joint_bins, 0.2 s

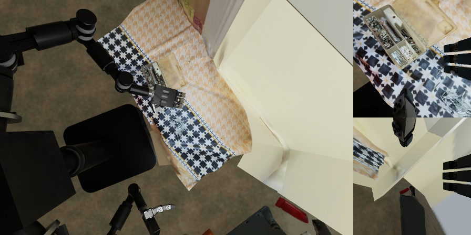R joints 95 -73 -123 -49 86 -126 -10, 344 -468 196, 92 0 -39, -1 100 -3, 114, tips -112 -40 144, -161 -174 131, -136 -196 131, -109 -214 123. L joints -143 -57 -7 83 4 -42 116, 495 121 59, -32 27 -91, 95 14 -29, 114, tips -111 42 144, -162 176 129, -137 197 129, -109 215 122. Camera 519 -35 1200, 2 4 -100, 93 -37 0

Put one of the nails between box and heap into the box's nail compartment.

128 128 128 128 128 128 128 255 128 128 128 128 128 128 128 128 128 128 128 128 129 128 128 128 129 128 127 255 128 128 128 128 128 128 128 128 128 128 128 128
